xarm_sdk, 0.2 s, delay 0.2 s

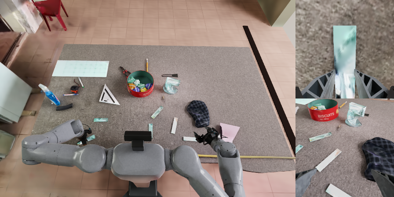R 249 -389 207, 73 33 -59, 40 -92 -2, 82. L 229 434 12, 0 0 -100, -90 -44 0, 26. Camera -151 -35 1303, 50 0 -86, 1 -100 1
right.set_servo_cartesian([249.0, -388.9, 207.2, -178.1, -53.7, 22.0])
right.set_gripper_position(845)
left.set_servo_cartesian([229.4, 434.0, 12.2, -179.9, 0.0, -63.9])
left.set_gripper_position(272)

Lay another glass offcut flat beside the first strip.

left.set_servo_cartesian([231.9, 412.0, 54.1, -180.1, 0.4, -55.9])
left.set_gripper_position(158)
